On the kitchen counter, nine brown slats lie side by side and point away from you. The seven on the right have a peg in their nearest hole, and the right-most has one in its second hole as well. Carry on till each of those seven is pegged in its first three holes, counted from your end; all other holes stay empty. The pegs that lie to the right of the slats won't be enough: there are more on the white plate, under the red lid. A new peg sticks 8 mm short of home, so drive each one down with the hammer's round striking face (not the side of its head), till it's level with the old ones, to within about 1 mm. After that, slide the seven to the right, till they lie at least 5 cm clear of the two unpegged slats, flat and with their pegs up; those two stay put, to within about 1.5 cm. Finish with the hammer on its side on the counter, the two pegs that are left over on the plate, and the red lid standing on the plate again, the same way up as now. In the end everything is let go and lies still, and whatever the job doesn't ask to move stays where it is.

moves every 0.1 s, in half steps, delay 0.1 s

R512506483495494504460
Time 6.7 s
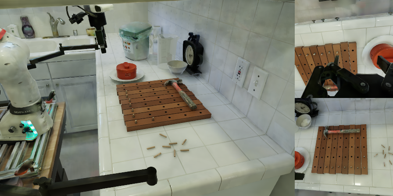C530 R449570476512599497485505599088e338483419

R524514466492486509460
R539522443486480514460
R552528427483476517460
R558528422482474519460
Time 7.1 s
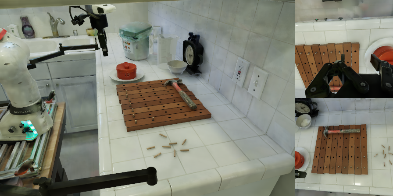C530 R451572472510599494479508597059e340482420

R562526424481474521461
R564524423481474521471
R564524423481474521481
R550516441485480517492
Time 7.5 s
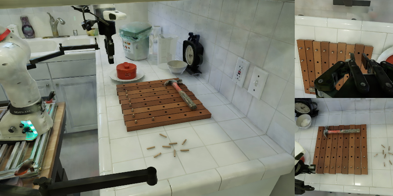C530 R459577460504599487466514593018e350479422

R551514439484480518500
R553514435484478518500
R558518425482476519500
R549514440485482517500
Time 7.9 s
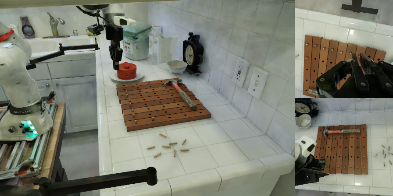C530 R466581451499598480456517588014e360477425

R551516436485482517500
R554516433484478518500
R560518424482476519500
R550514437485482517500
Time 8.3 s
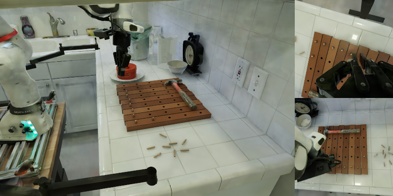C530 R471584444495597475448519583014e368476426

R552516437485482517500
R556518432484478518500
R561520423482476519500
R550514437484482515500
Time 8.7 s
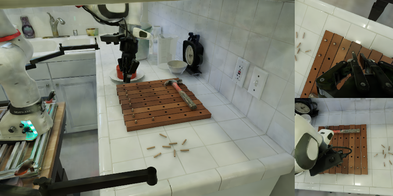C530 R479588433492594467437521575014e379476427

R553516435485482517500
R556516432484480518500
R562518424482476519500
R552514437486482514500
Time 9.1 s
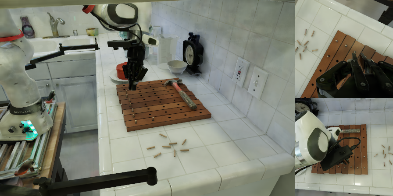C530 R485592424489591460429521567014e388477428

R555518435484482515500
R557518431484480515500
R564520423484476518500
R552514437487482516500
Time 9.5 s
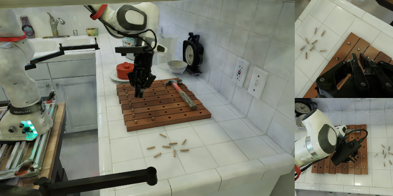C530 R491595416488588453422521559014e396479428

R555518435485482517500
R560518431484480515500
R564520423481478518500
R554516436486482514500
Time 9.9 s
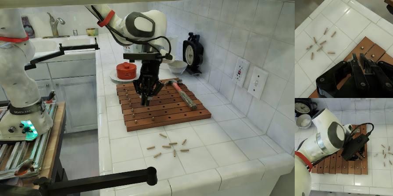C530 R498599407488584447415519550014e404482428

R557512434484482515500
R562506430484480515500
R569502419483476517500
R572504414482476519500
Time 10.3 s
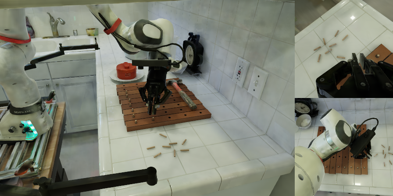C530 R505603397488578439409516538014e413487427

R572508411481476521500
R575510411481476521500
R557506436484482515500
R556516439483480517500
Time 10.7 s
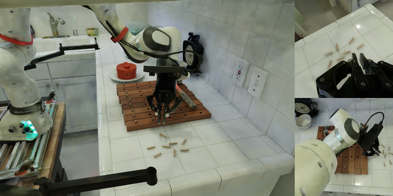C530 R514604385490572432404511526014e420492426

R556522442481476518500
R550522447483478517500
R545530454484480515500
R541532462486482511500
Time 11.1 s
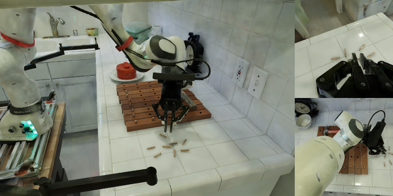C530 R519608377492566425401504515014e426496426

R537528470489484509500
R531526475494488505500
R527522476497492503500
R524518478
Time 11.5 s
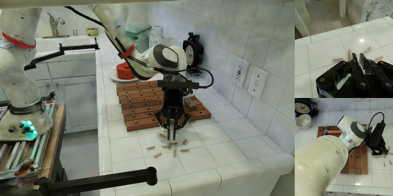C530 R521613374493562422400500509014e430500426

R521514478
R521512481
R521512481
R521514481
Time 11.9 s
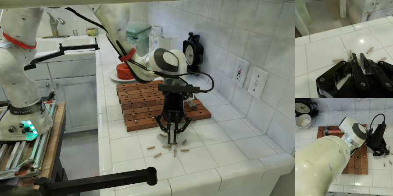C530 R521616372493562422400500509014e432502425

R519514482
R519510485
R520506487
R520502489
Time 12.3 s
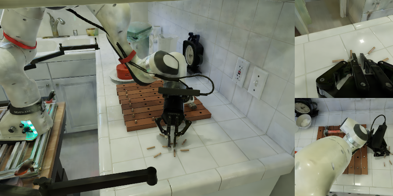C530 R521617371493562422400499508014e432503425

R520498489
R518498491
R518498491
R515500490
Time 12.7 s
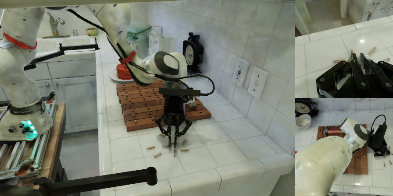C530 R522617370494562421400499508014e433503425

R511502494
R506502498
hold
hold
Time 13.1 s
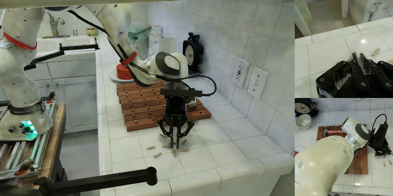C530 R524618369495562421400500507014e433504424

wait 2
R497504497
R499508493
R500510490
R498514488
R499516486
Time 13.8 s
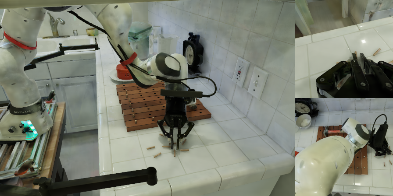C530 R524618369495561421400500507014e434504424

R500514487
R501512492
R501508494
R500506497
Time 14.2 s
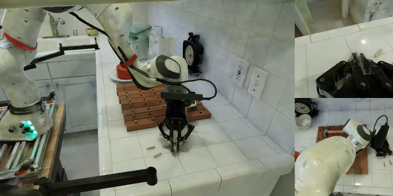C530 R524620367495561421400500506014e434505424

R499506498
R499506498
R499506498
R499506498
R499506498
R499506498
R499506498
R497506500
R497506500
R497506500
R497506500
R497486500
R497466500
R498468507
R498468514
R498470522
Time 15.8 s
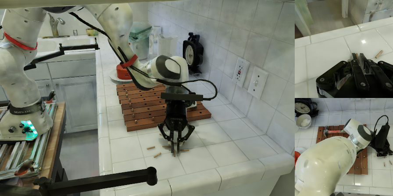C530 R524620367495561421400500507014e434505423

R498470522
R498476522
R497482518
R495482517
R495482517
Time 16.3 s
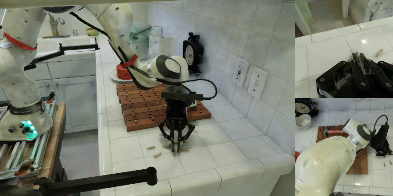C530 R524620368495561421400500506014e434505424

R495482517
R495482517
R494482515
R493482511
R491482505
R489484499
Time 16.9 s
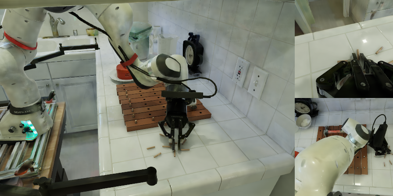C530 R525619370496562421400501506014e434505424

R489488496
R490494498
R492500499
R494502499
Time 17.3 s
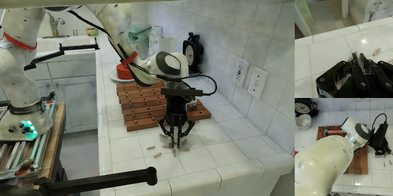C530 R524617370495561421400501507014e433504424

hold
hold
hold
hold
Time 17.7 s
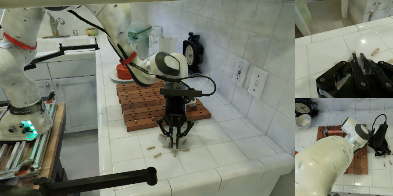C530 R523618370494561421400500507014e433504424

R503504495
R504508492
R503512488
R503516485
R505520483
R506522485
R510522487
R511520488
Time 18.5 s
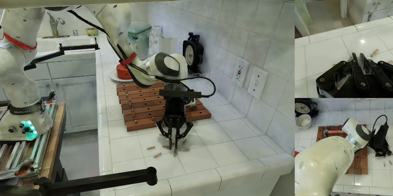C530 R522618368494561421400500508014e433504424

R512520490
R514518492
R514518492
R514518492
R515516490
R515516493
R513516494
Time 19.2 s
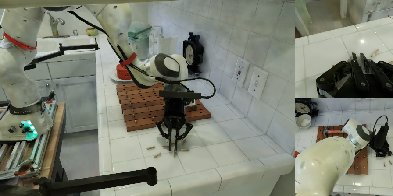C530 R522619368493561421400500508014e433504424

R509512495
R500500500
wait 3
R500494500e497496500
R500482500e493492501
R500476500e490488500
R500476500e490488500
R500476500
R498476501
R498476501
R498478501
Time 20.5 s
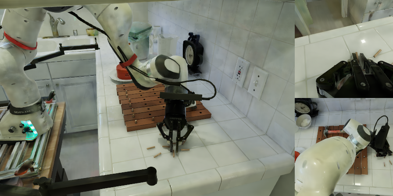C530 R523620367494562421400500507014e434505424

R497480500
R496488501
R491494502
R490500500
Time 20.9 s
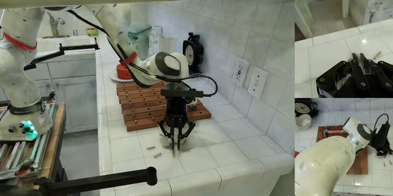C530 R524617367495562422400501507014e433504424

R490502500
R493502501
hold
hold
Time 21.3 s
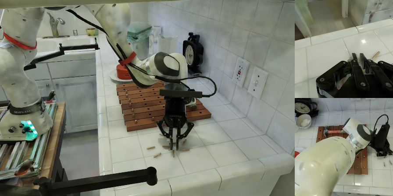C530 R523617367495562422400500507014e433503424

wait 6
R500506500
R500512500
R500514500
R500520497
R502524499
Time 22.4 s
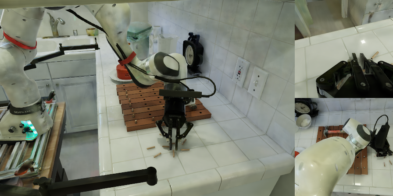C530 R522617367494562421400500507014e433503424

R503524497
R506526498
R509524498
R509522498
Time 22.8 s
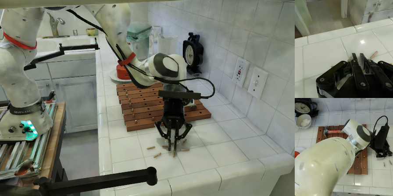C530 R521618367494561421400499507014e433503424

R512520498
R512518498
R512518498
R512518498
R512518498
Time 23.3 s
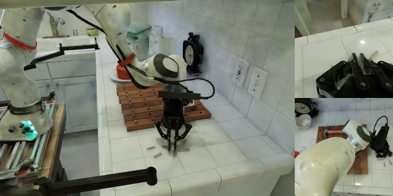C530 R521619367494561421400499507014e433503424

R510516500
R510514500
R509508498
R506508501
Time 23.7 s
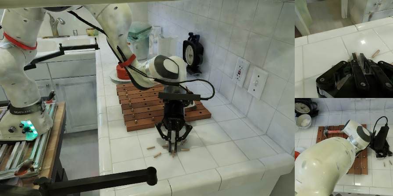C530 R522620367494561421400500507014e434504424

R503508500
R500508500
R498508501
R498508501
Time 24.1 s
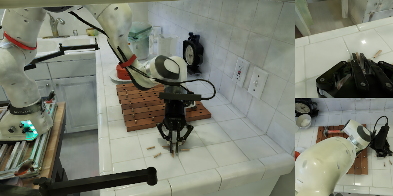C530 R523620367495561421400501507014e434505424

R498508501
R498508501
R498508501
R498508501
R498508501
R498488501
R498468501
R500466503
R500464503
R498472504
R495480504
R493482503
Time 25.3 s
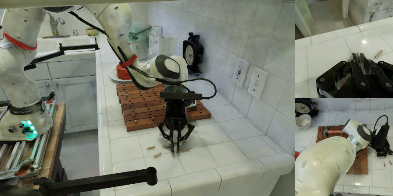C530 R524619367495561421400501507014e434505424

R493482503
R493482503
R493480503
R493480503
R493480503
R493480503
R493482503
R491486502
R488494502
R487498500
